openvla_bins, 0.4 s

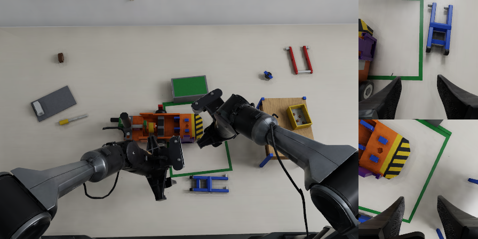R 119 34 829, 4 21 98, 84 -54 8, 52. L -26 141 817, 43 30 85, 16 90 -40, 56. Camera 850, 0 -41 -91

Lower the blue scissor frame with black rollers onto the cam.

126 143 123 118 132 184 153 128 128 128 128 128 128 144
